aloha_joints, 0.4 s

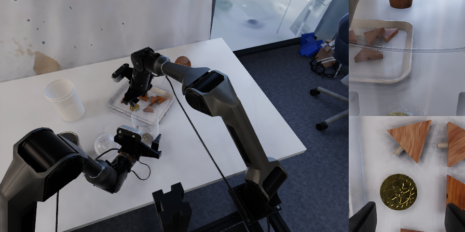R joints 18 136 -114 7 60 -19, 469 -47 54, 17 17 -97, 65 -76 -2, 56. L joints -59 123 -38 -15 -63 0, 300 -45 53, 71 -62 -34, -65 -76 0, 82. Camera -119 -6 718, 56 -19 -81, -31 -95 0
[-1.032, 2.146, -0.664, -0.267, -1.097, -0.002, 0.82, 0.315, 2.372, -1.994, 0.127, 1.043, -0.323, 0.56]

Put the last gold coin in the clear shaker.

[-1.032, 2.146, -0.664, -0.267, -1.097, -0.002, 0.72, 0.354, 2.339, -1.949, 0.096, 1.020, -0.266, 0.56]
